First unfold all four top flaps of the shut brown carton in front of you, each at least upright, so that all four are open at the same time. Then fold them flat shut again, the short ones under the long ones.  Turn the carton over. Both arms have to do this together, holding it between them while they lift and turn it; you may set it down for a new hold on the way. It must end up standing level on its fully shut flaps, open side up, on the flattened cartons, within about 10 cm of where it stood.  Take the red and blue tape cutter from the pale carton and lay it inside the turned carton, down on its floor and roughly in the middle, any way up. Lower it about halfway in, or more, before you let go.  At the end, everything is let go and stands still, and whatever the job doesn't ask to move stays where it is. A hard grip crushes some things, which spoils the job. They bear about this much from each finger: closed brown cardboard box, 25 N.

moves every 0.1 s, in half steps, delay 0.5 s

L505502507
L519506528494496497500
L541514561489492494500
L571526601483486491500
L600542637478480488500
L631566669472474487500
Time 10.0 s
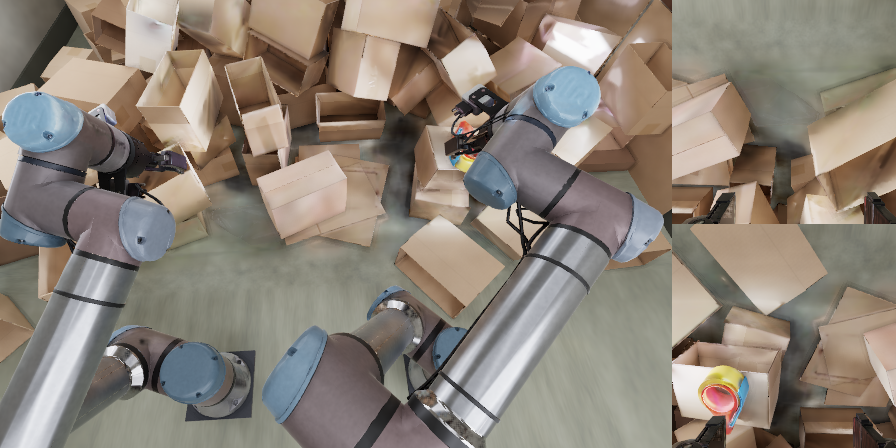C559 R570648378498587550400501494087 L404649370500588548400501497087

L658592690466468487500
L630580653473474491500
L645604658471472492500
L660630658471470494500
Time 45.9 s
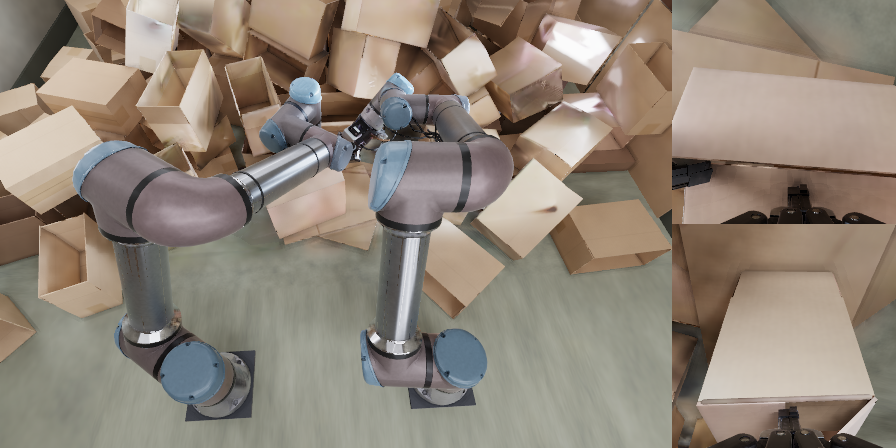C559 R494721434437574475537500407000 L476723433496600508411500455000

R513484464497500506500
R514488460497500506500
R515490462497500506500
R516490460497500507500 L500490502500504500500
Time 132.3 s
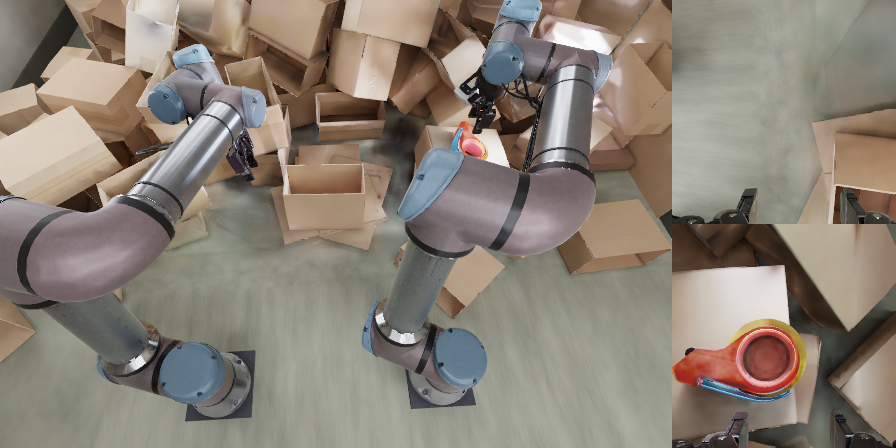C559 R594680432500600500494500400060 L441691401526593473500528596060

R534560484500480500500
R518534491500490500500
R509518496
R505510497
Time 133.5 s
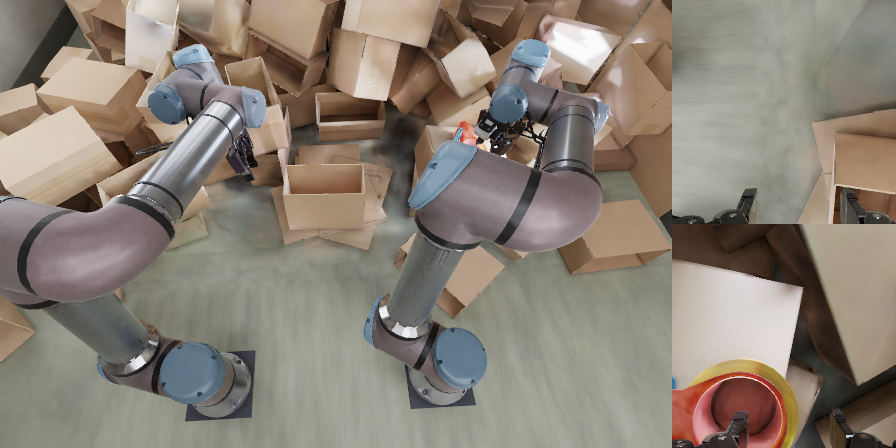C559 R607702428500600500522500402060 L441691401526593473500528596060

R500514500
R500520500
R500524500
R500526500
R500524500
R500522500
R500520500
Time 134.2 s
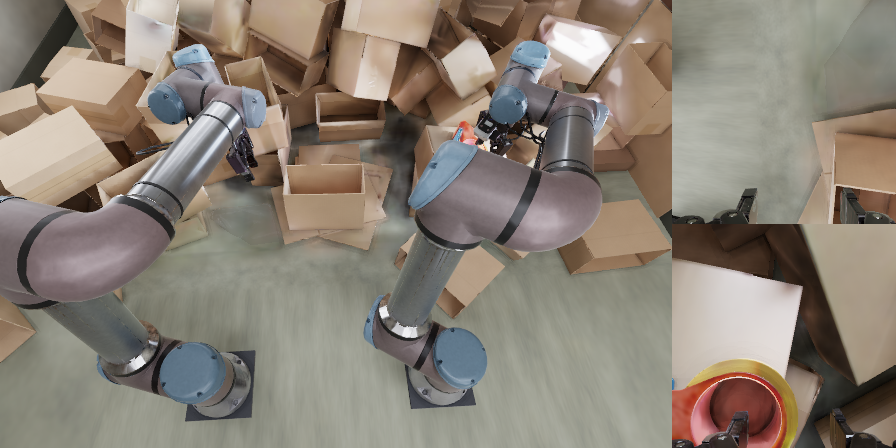C559 R607703427500600500522500402060 L441691401526593473500528596060

R500518500
R500516500
R500516500
R500514500
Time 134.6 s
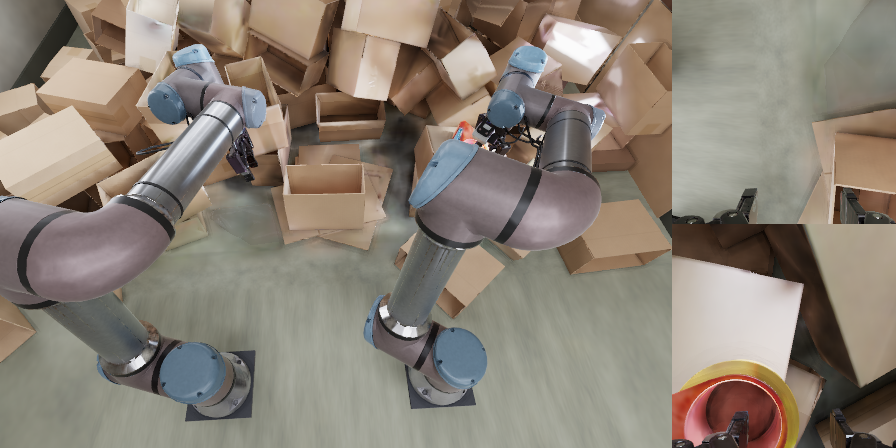C559 R607706427500600500522500402060 L441691401526593473500528596060

R500512500
R500512500
R500510500
R500510500
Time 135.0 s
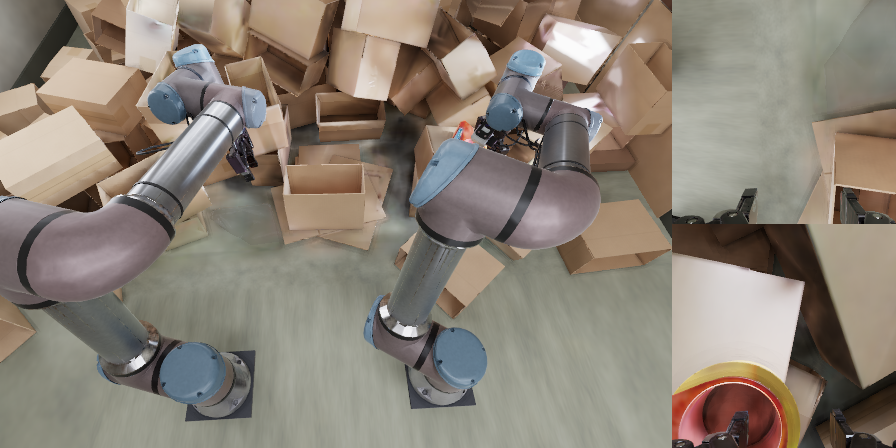C559 R607708427500600500522500402060 L441691401526593473500528596060

R500510502
R500508502
R500508502
R500508500
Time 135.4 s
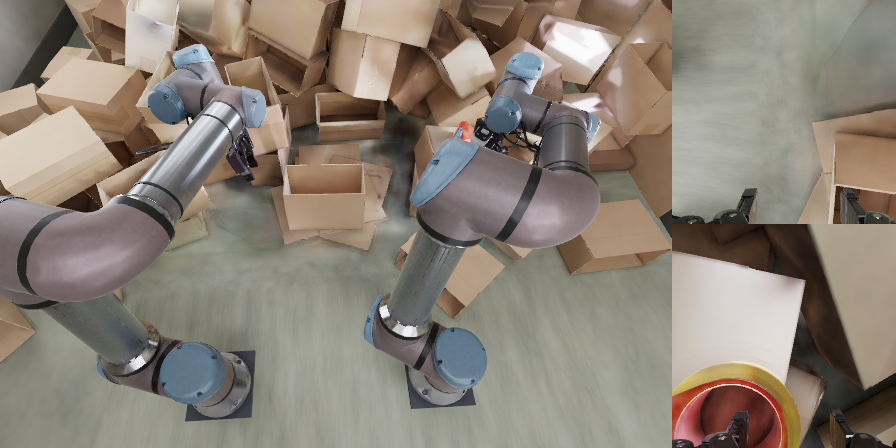C559 R607709427500600500522500402060 L441691401526593473500528596060

R500508500
R500508500
R500508500
R500508500
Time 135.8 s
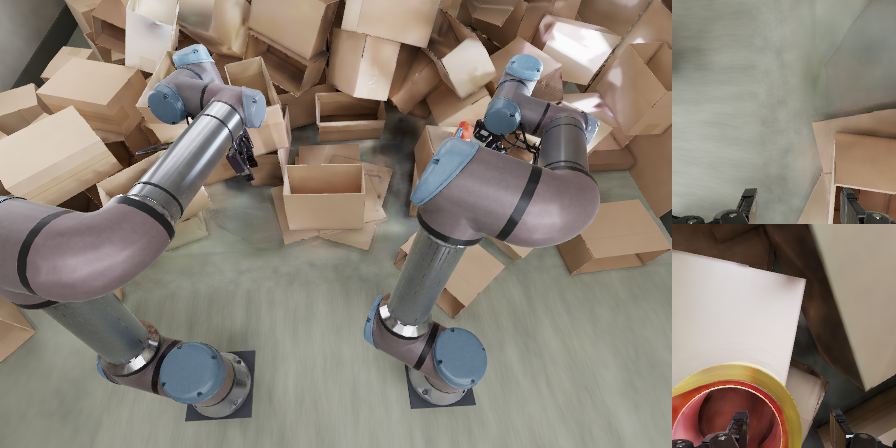C559 R607711427500600500522500402060 L441691401526593473500528596060

R500506500
R500504500
hold
hold
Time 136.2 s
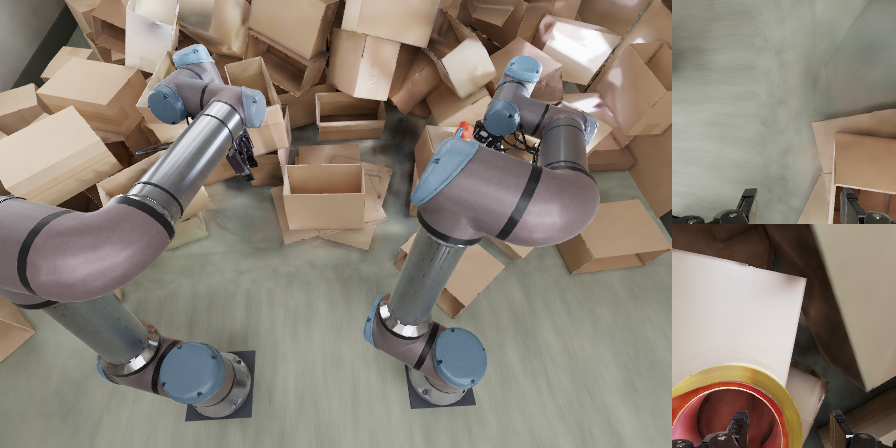C559 R607711427500600500522500402060 L441691401526593473500528596060

hold
R500500500500498500460
R500500500500498500460
R500488500500498500460
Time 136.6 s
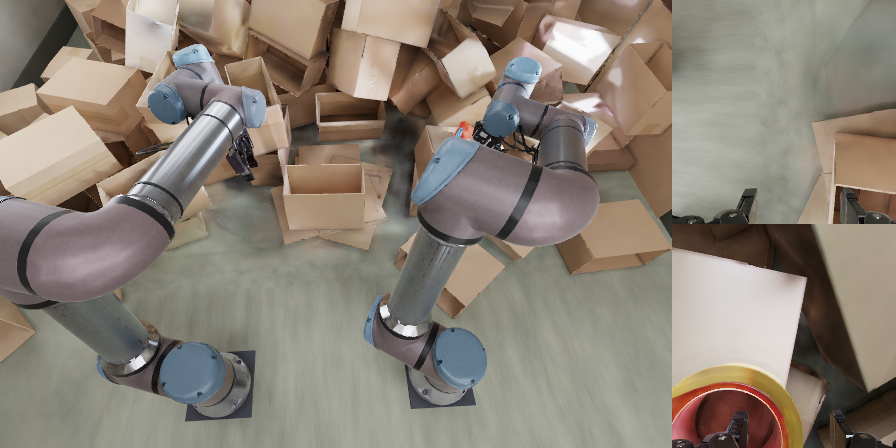C559 R607712427500600500522500402060 L441691401526593473500528596060

R500476500
R500450500500500500460
R500426502500500500470
R489408502500500500480
R480400500500500500480
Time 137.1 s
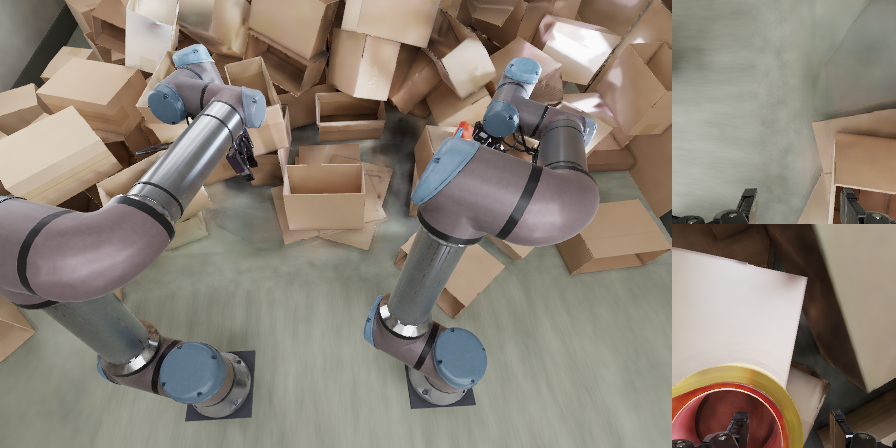C559 R607712427500600500522500402060 L441691401526593473500528596060

R480420500500500500481
R484442501500502500481
R490464500500502500481
R494478501
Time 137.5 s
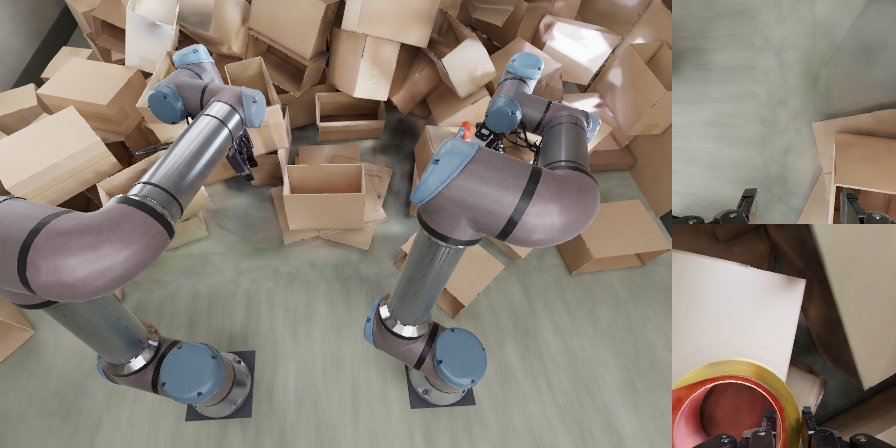C559 R607708427500600500523500403019 L441691401526593473500528596060

R496486501
R498490502
R498492502
R500496500
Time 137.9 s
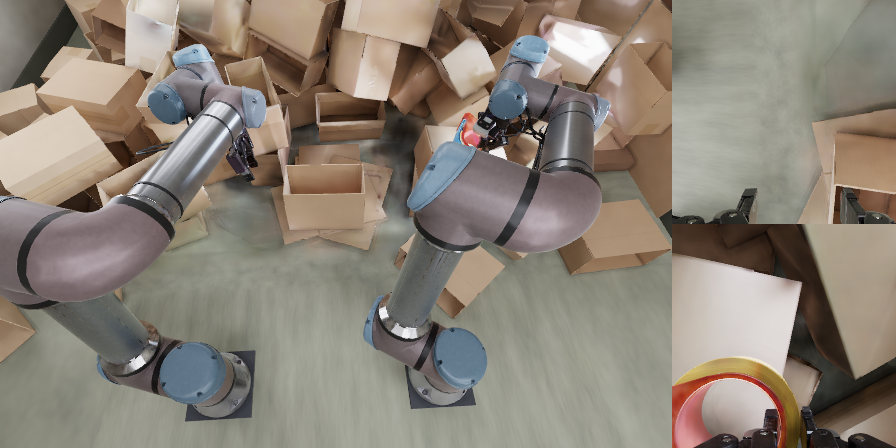C559 R605699427500600499523500403018 L441691401526593473500528596060

hold
hold
hold
hold
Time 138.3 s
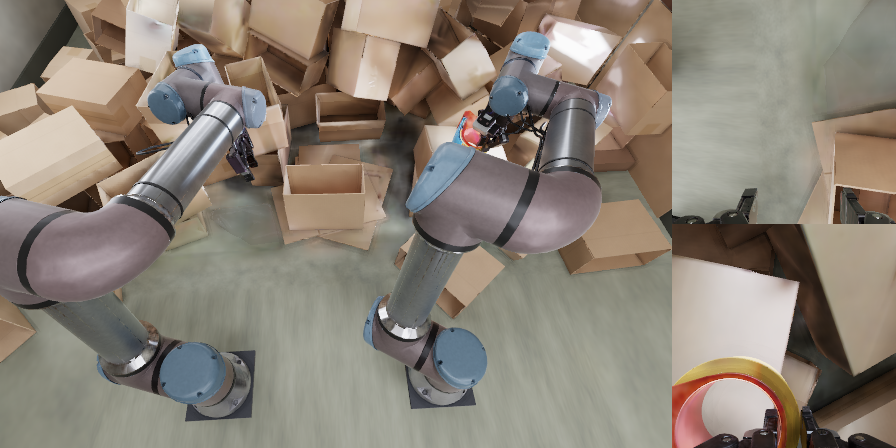C559 R605698427500600499522500402018 L441691401526593473500528596060

R485504505500494500490
R439510519500476500490
R371518535500450500490
R293528549500422500490
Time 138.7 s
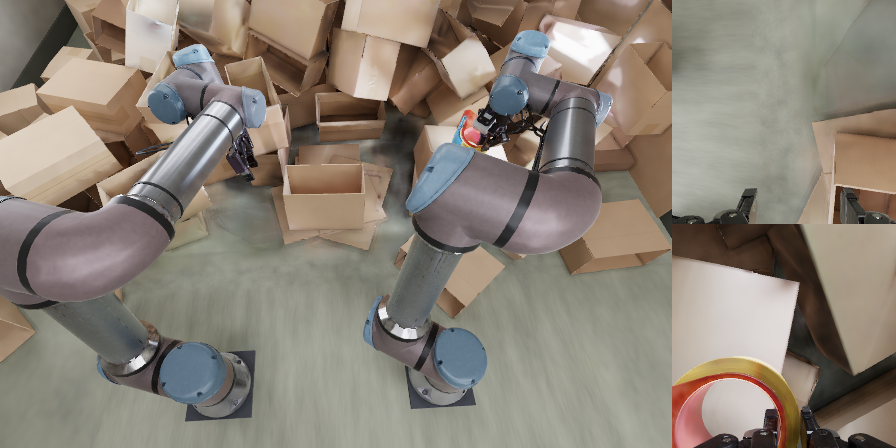C559 R604697428500600500522500402018 L441691401526593473500528596060

R216538550500394500490
R259534538500412500490
R214538526500396500490
R288528513500424500490
R240534498498406500490
R203538477498392500490
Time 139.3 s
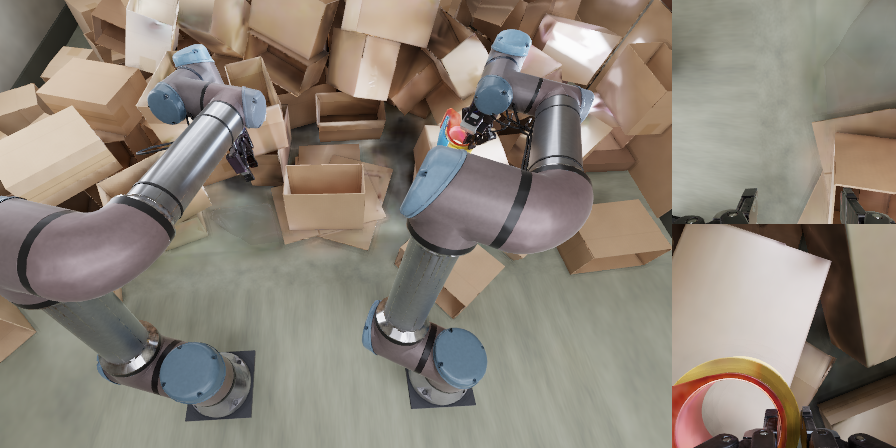C559 R595698430500600500534500406018 L441691401526593473500528596060

R255534474498410500490
R232536454498402500490
R239536439500404500490
R298528448500426500490
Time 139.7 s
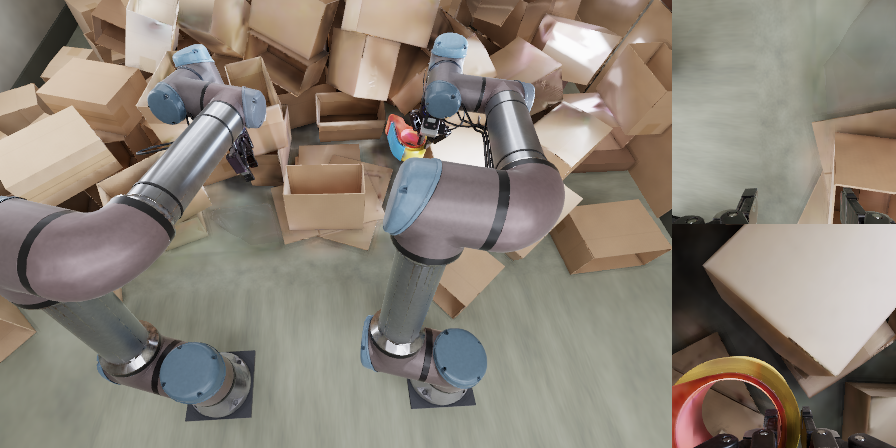C559 R560702435500600501571500430018 L441691401526593473500528596060

R313526443500430500490
R358522453500446500490
R401516465498462500490
R439512476498476500490
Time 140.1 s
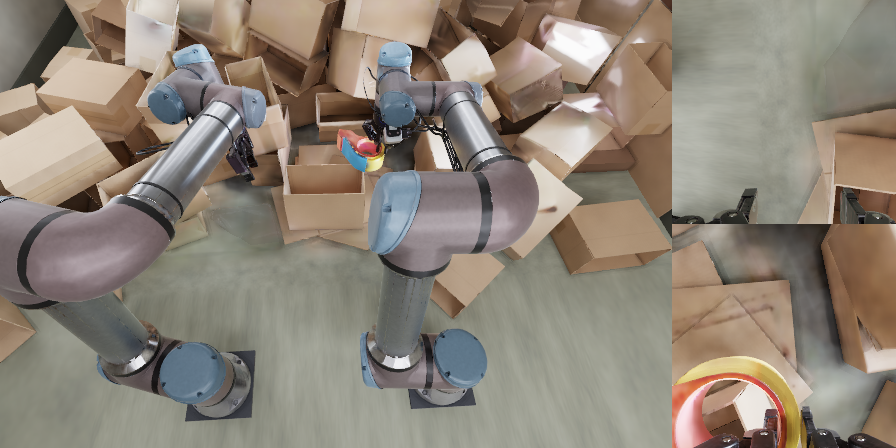C559 R528705433500600500593500463018 L441691401526593473500528596060

R468508488498488500490
R483506493
R493504497
R496504499
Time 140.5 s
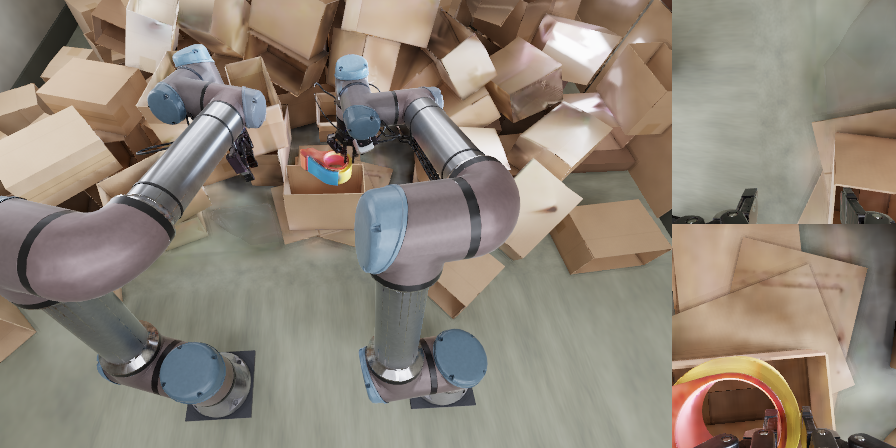C559 R507708427500600501600500490018 L441691401526593473500528596060

R498504500
hold
hold
hold
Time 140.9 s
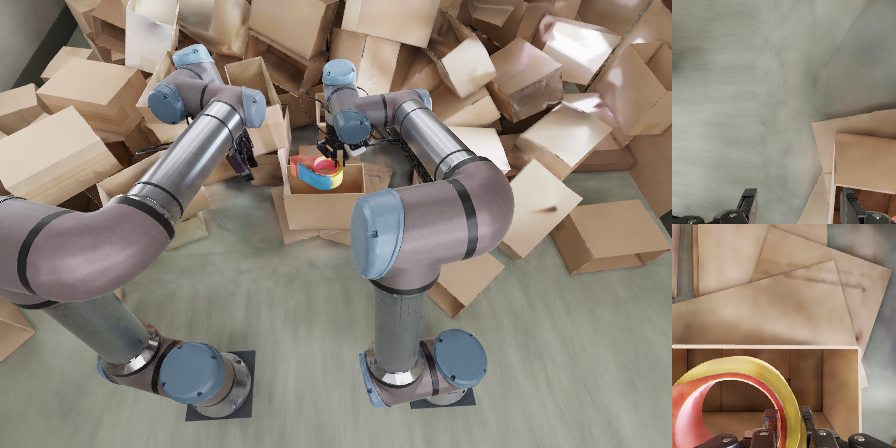C559 R500709424500600500600500500018 L441691401526593473500528596060

hold
hold
R500500500
R500502498
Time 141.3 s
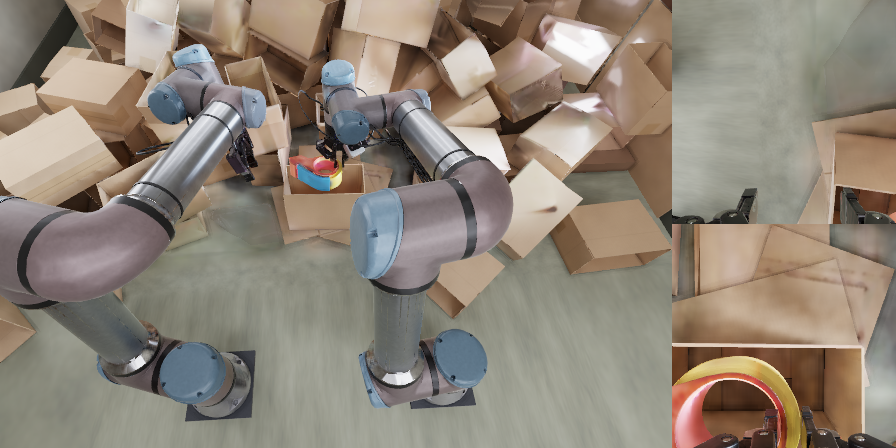C559 R499710424500600500600500500018 L441691401526593473500528596060

R500504498
R500506498
R500508498
R498508498
R498508498
R499510496
R499510496
R499510496
R499508496
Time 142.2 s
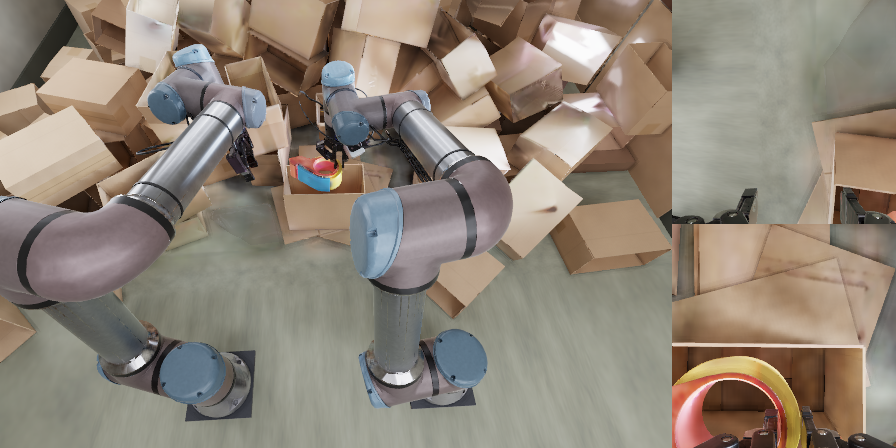C559 R499710424500600500600500500018 L441691401526593473500528596060

R498508498
R498510498
R498510498
R498510498
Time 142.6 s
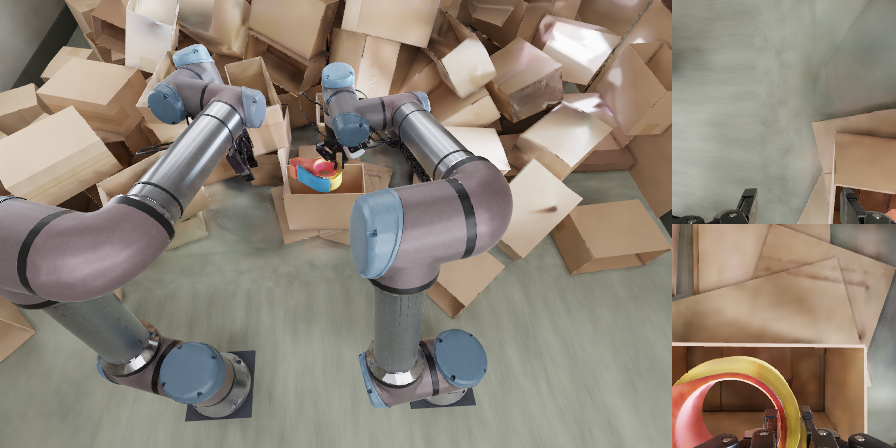C559 R499711424500600500600500500018 L441691401526593473500528596060

R500510498
R500510498
R500510498
R500510498
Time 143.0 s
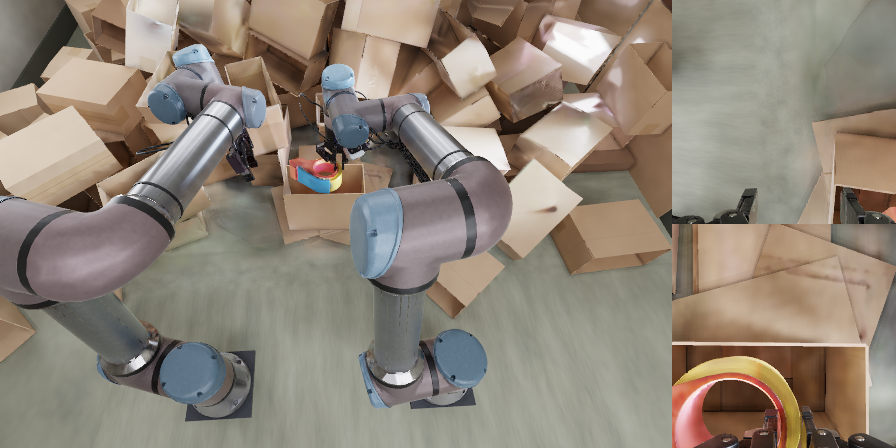C559 R499712424500600500600500500018 L441691401526593473500528596060

R500510498
R500510498
R500510498
R500510500
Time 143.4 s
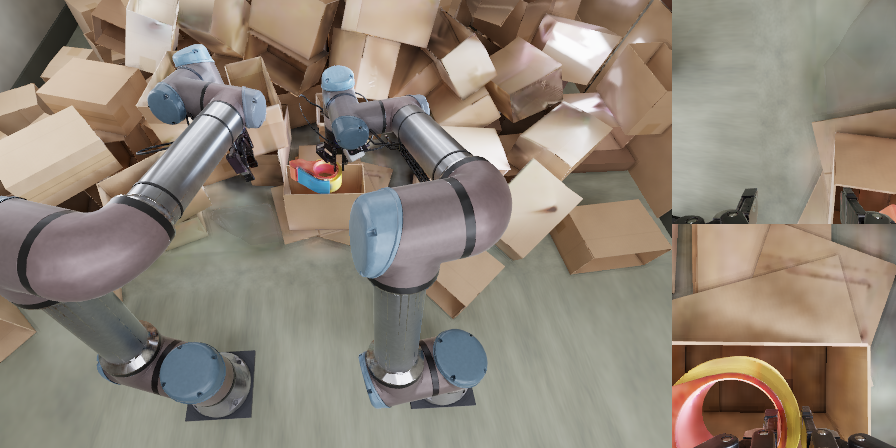C559 R499713423500600500600500500018 L441691401526593473500528596060

R500510500
R500510500
R500510498
R500510498
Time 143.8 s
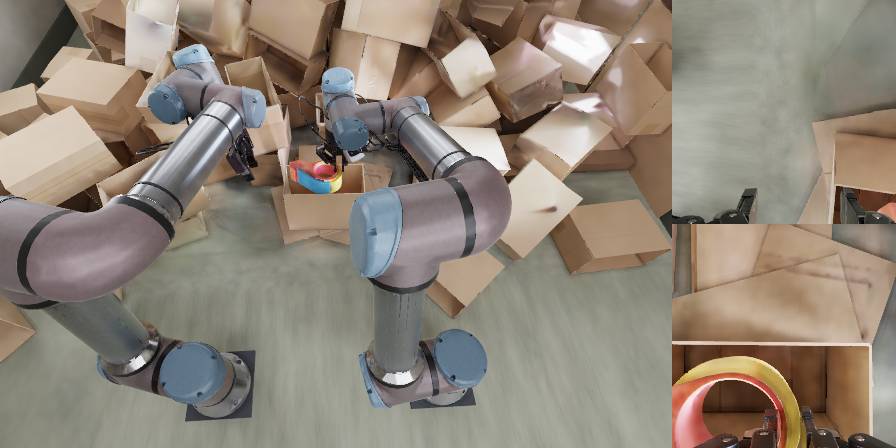C559 R499714423500600500600500500018 L441691401526593473500528596060

R500510498
R500510498
R500510498
R500510498
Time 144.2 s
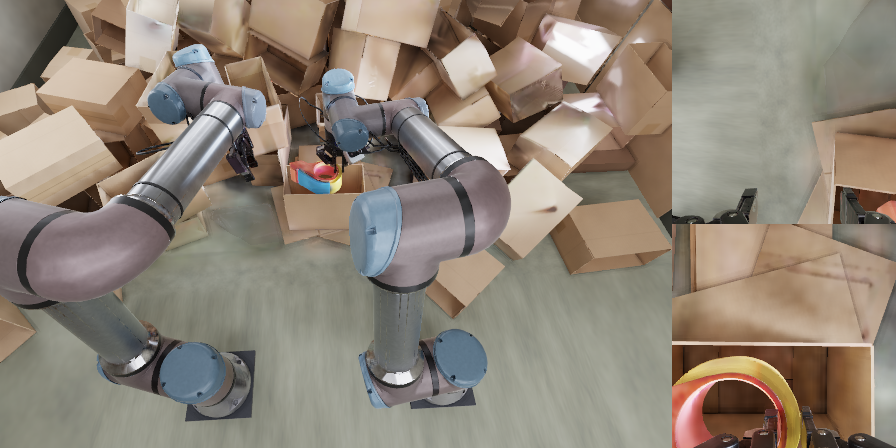C559 R499715423500600500600500500018 L441691401526593473500528596060

R500510498
R500510500
R500510500
R500512500
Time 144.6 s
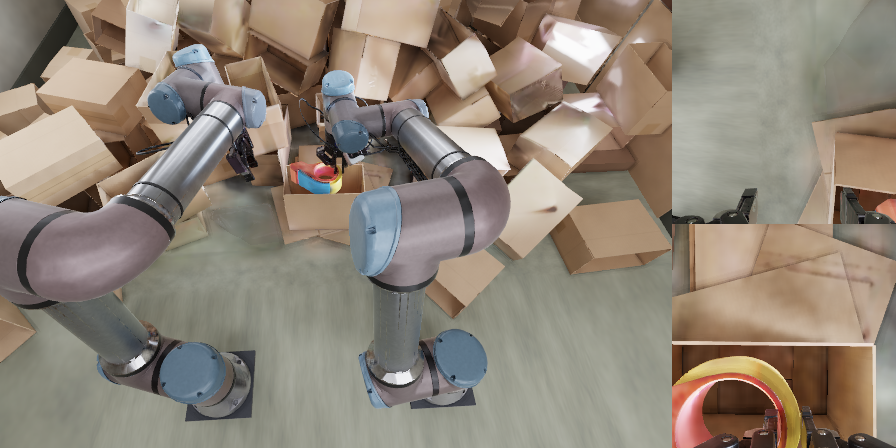C559 R499716423500600500600500500018 L441691401526593473500528596060

R500510498
R500508498
R500504498
hold
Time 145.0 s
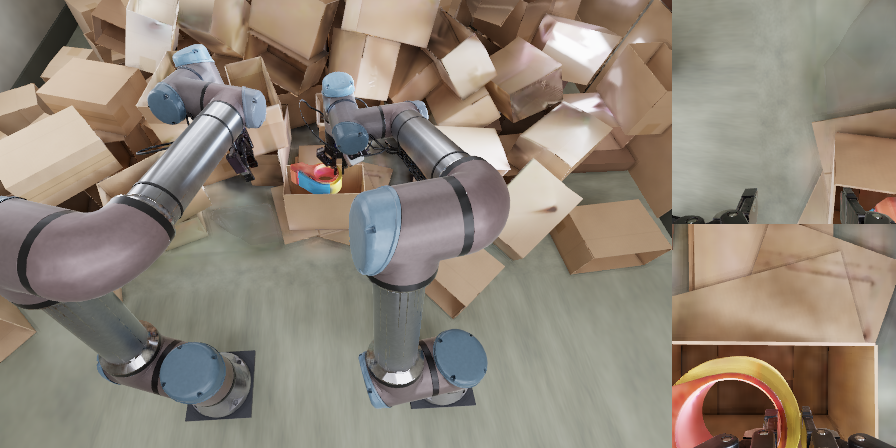C559 R499717423500600500600500500018 L441691401526593473500528596060

hold
hold
R498514500
R498524498
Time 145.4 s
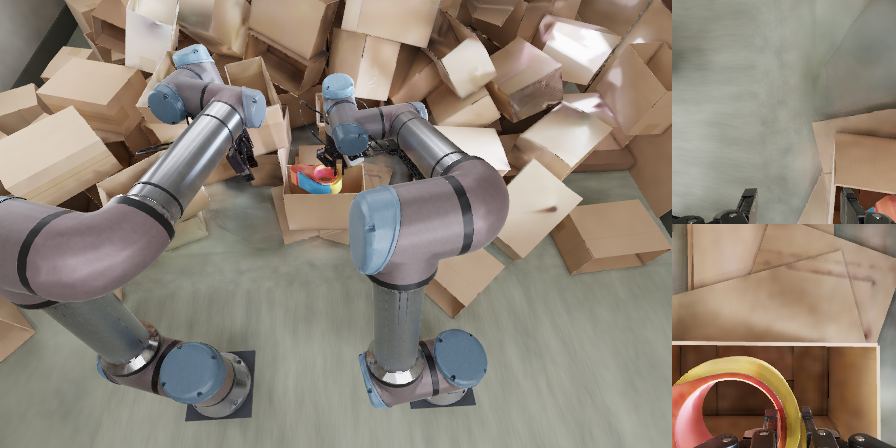C559 R499718423500600500600500500018 L441691401526593473500528596060

R498536498
R498542498
R498546498
R498548498
R498550498
R499550496
R499550496
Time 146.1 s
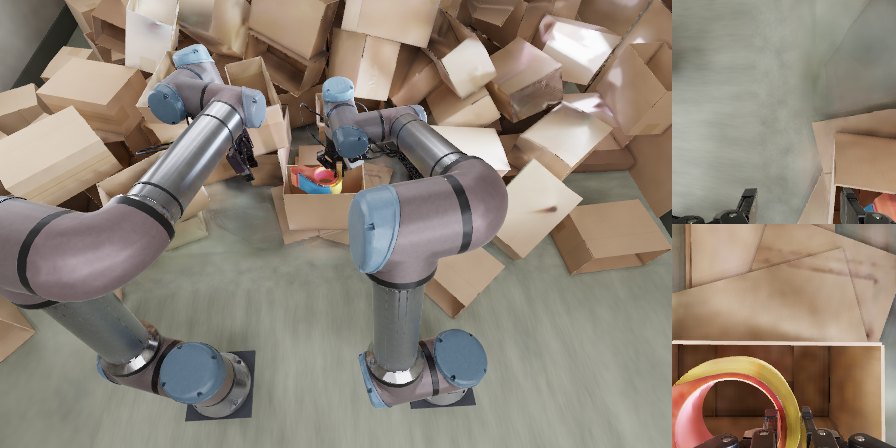C559 R499720423500600500600500500018 L441691401526593473500528596060

R499550496
R498548498
R498548498
R498548498
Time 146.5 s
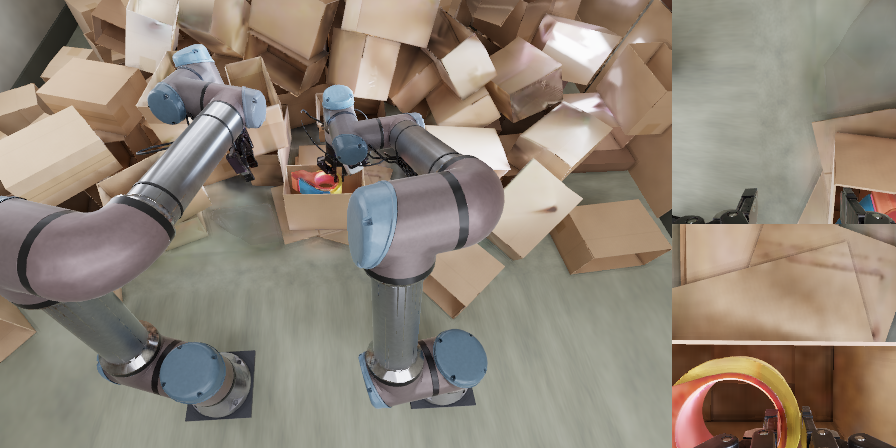C559 R499725423500600500600500500018 L441691401526593473500528596060

R500550498
R500550498
R500548498
R500538498
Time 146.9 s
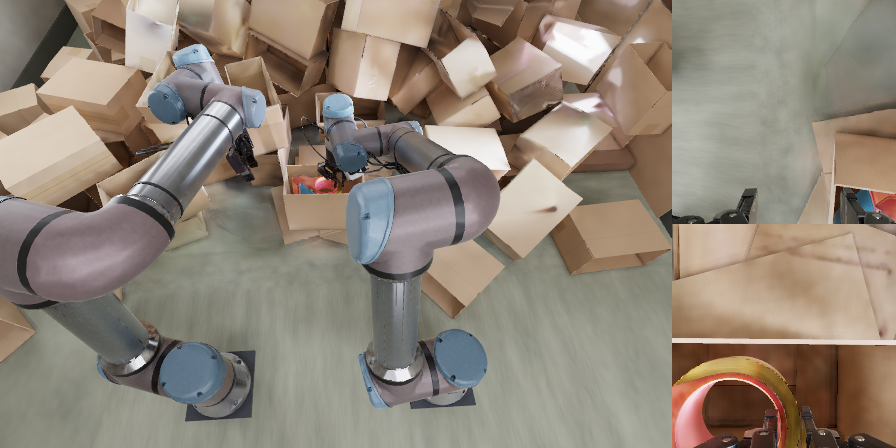C559 R499731422500600500600500500018 L441691401526593473500528596060

R500536498
R500534498
R500532498
R498532498
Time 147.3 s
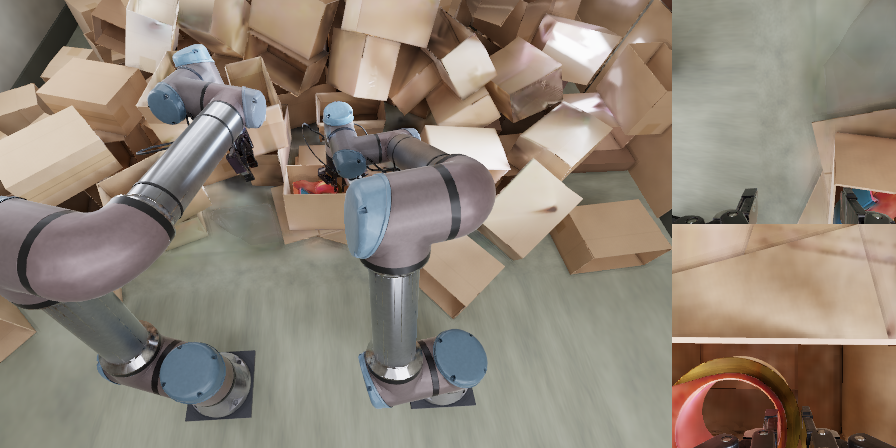C559 R499738422500600500600500500018 L441691401526593473500528596060

R498530500
R498528500
R498526500
R500524500
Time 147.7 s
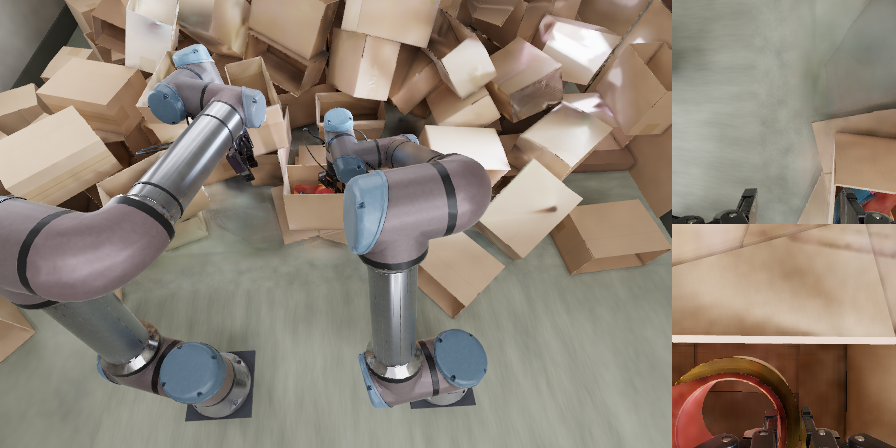C559 R499743422500600500600500500018 L441691401526593473500528596060

R500522500
R500518498
R500516498
R500514498
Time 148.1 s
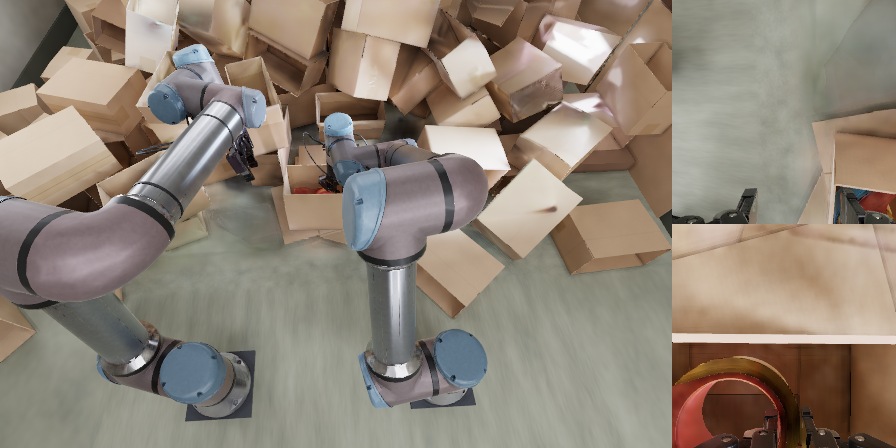C559 R499746422500600500600500500018 L441691401526593473500528596060

R500514500
R500512500
R500512500
R500510500
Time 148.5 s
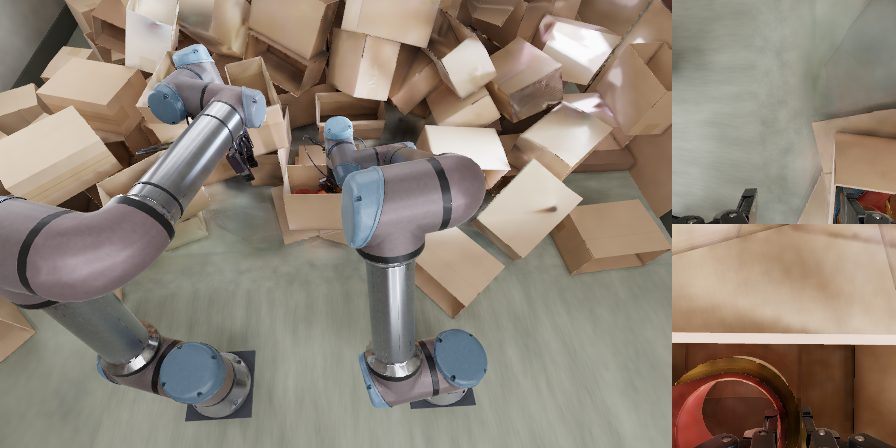C559 R499749421500600500600500500018 L441691401526593473500528596060

R500510500
R500508500
R500508500
R500508500
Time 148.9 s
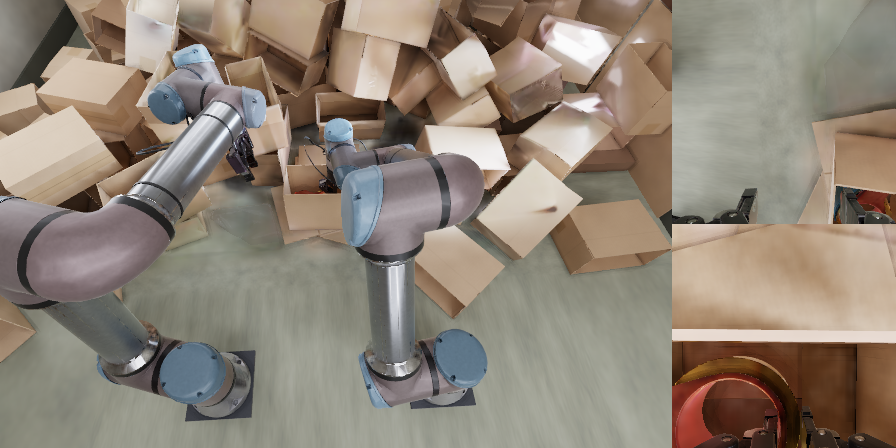C559 R499751421500600500600500500018 L441691401526593473500528596060

R500508500
R500508500
R500508500
R500508500
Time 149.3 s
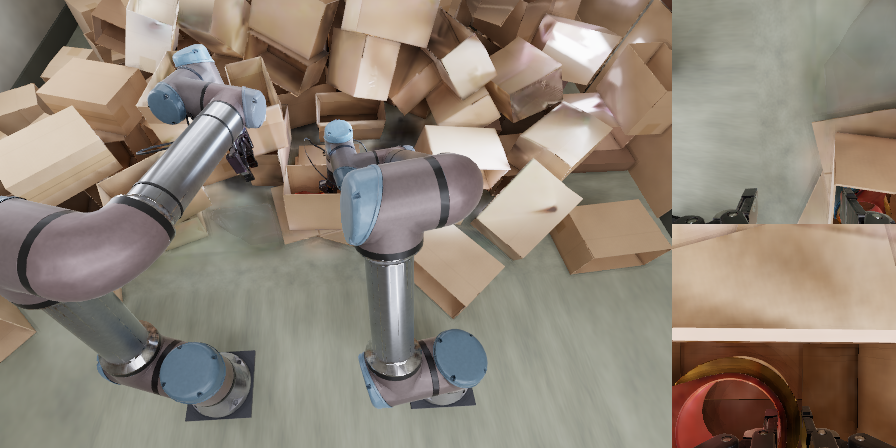C559 R499752421500600500600500500018 L441691401526593473500528596060

R500508500
R500506500
R500504500
hold
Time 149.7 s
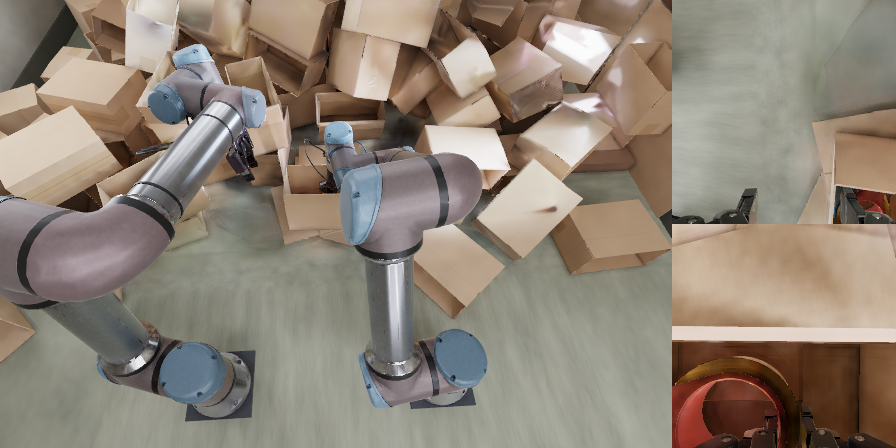C559 R499753421500600500600500500018 L441691401526593473500528596060

hold
hold
R500500500500500500523
R500500500500500500523
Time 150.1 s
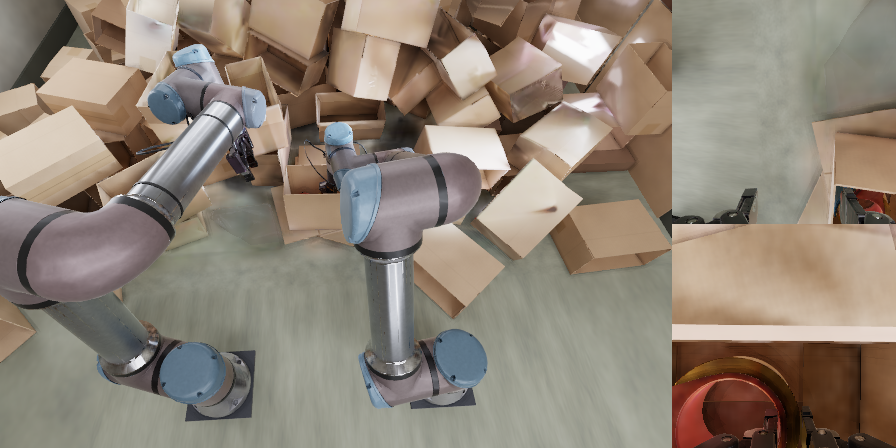C559 R499754421500600500600500500018 L441691401526593473500528596060

R500500500500500500523
R500500500500500500523
R500500500500500500515
hold
hold
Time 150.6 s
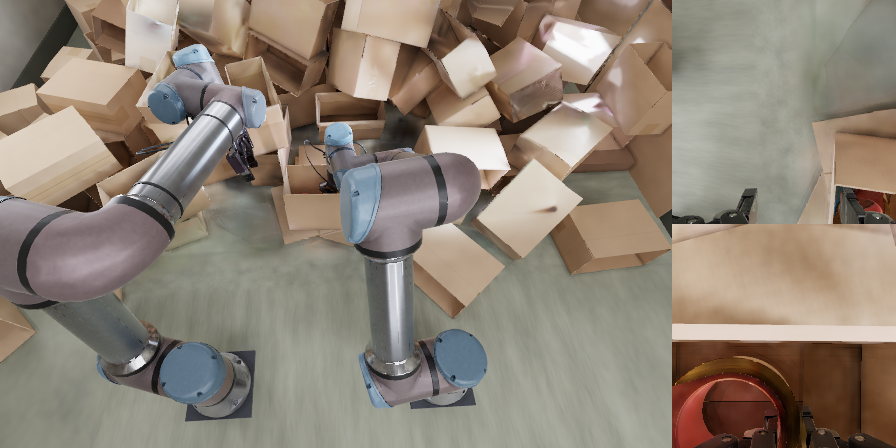C559 R499754421500600500600500500018 L441691401526593473500528596060

hold
hold
hold
hold
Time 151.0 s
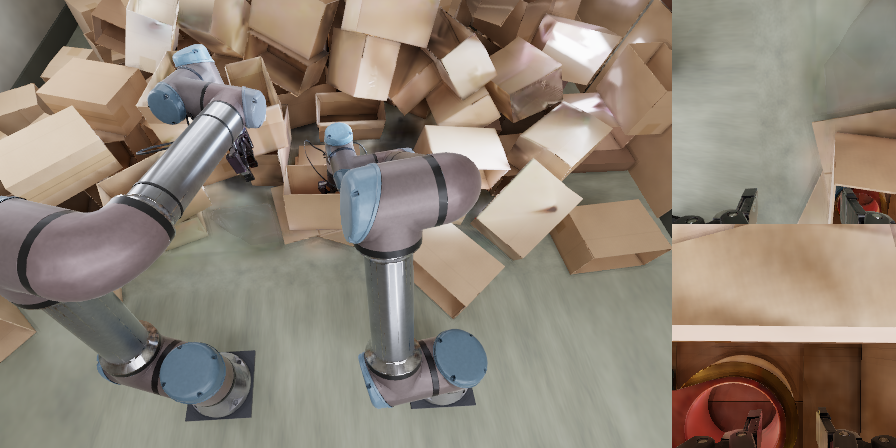C559 R499754421500600500600500500041 L441691401526593473500528596060

hold
R500486502
R500470502
R499436504
R499402506
R499368508
R499344508
R500326510
R500316508
R501356506
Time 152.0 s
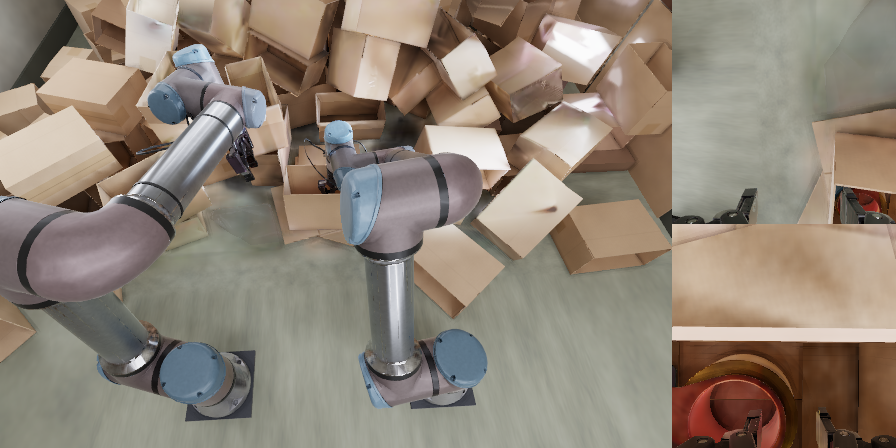C559 R499751421500600499600500500041 L441691401526593473500528596060

R501358506
R501360506
R501370506
R501380506
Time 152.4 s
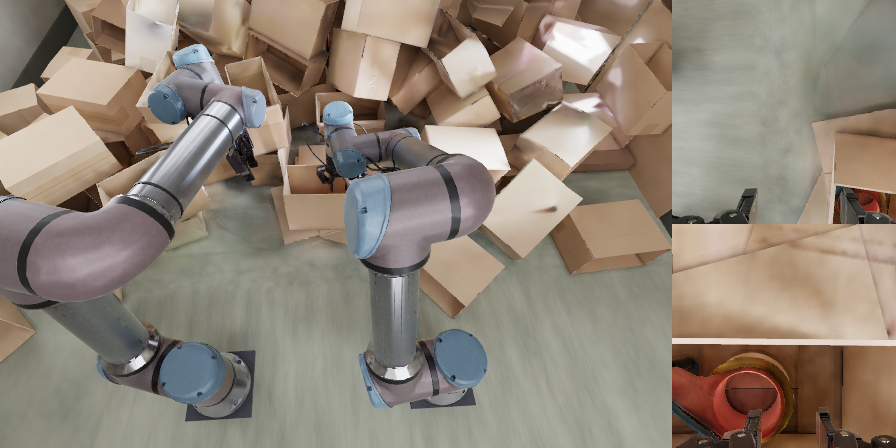C559 R499734422500600499600500500041 L441691401526593473500528596060

R501414504
R502442502
R502466502
R502480500
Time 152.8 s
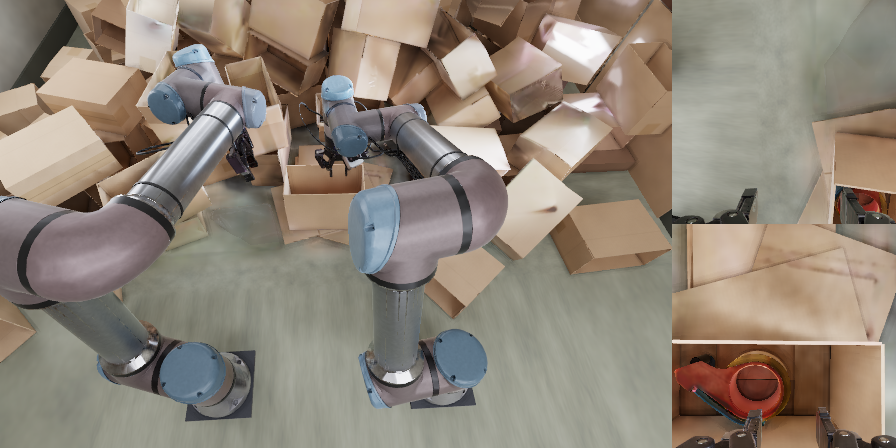C559 R499719423500600499600500500041 L441691401526593473500528596060

R502488500
R502492500
R502494500
hold
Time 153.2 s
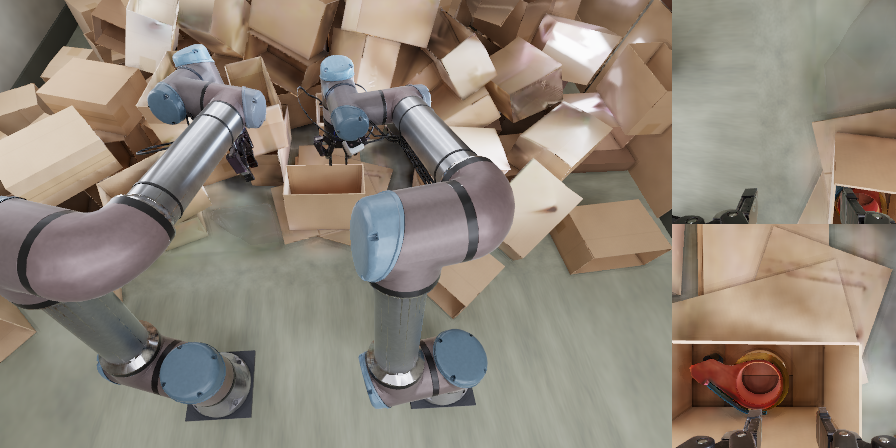C559 R499706423500600499600500500041 L441691401526593473500528596060

hold
hold
hold
hold
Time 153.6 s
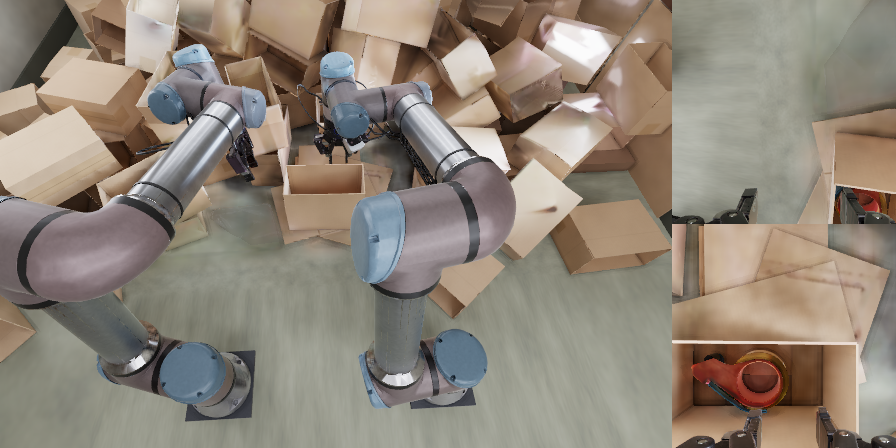C559 R499704423500600500600500500041 L441691401526593473500528596060

hold
hold
hold
hold
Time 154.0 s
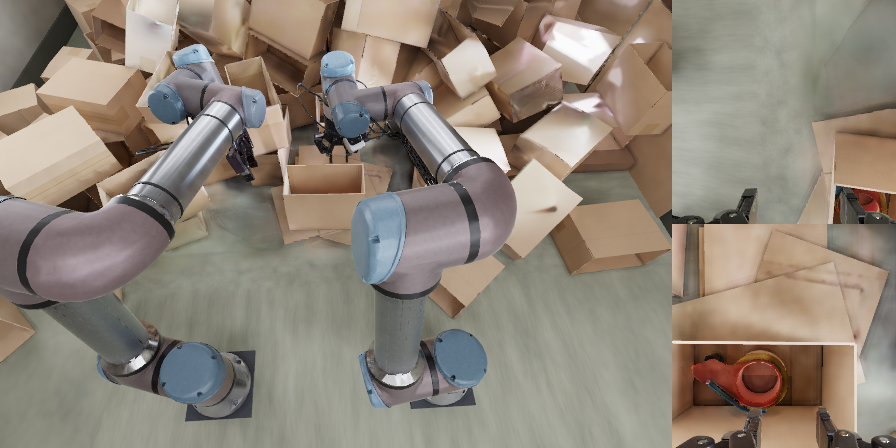C559 R499704424500600500600500500041 L441691401526593473500528596060

hold
hold
hold
hold
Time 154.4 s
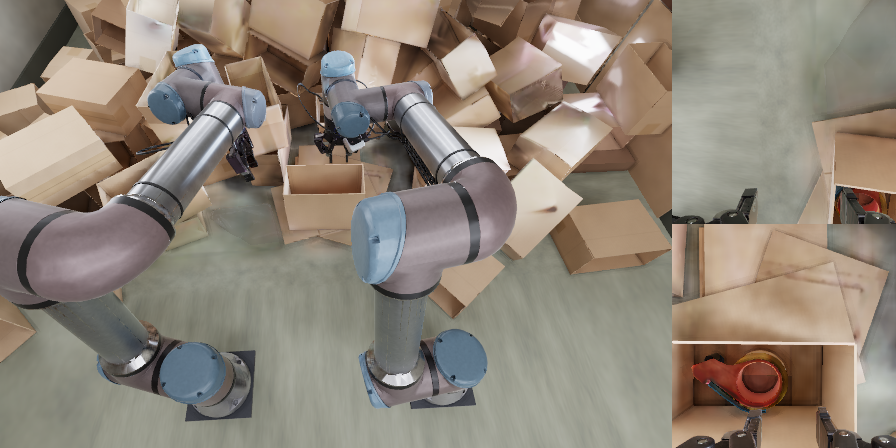C559 R499704424500600500600500500041 L441691401526593473500528596060

hold
hold
hold
hold
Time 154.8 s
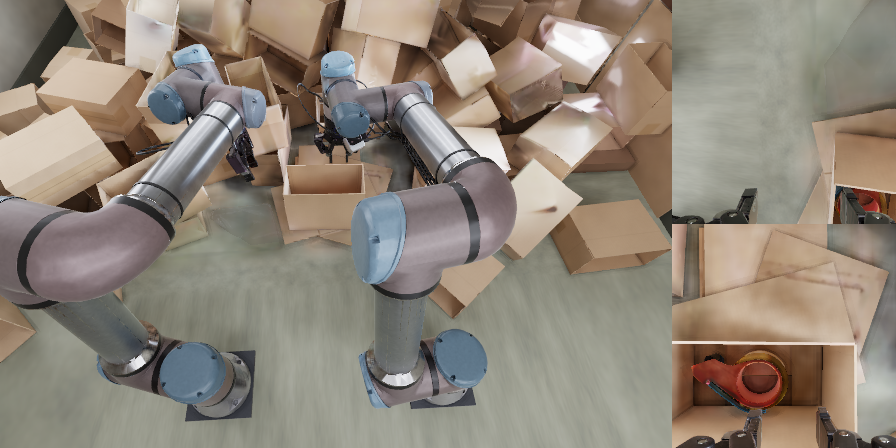C559 R499704424500600500600500500041 L441691401526593473500528596060

done
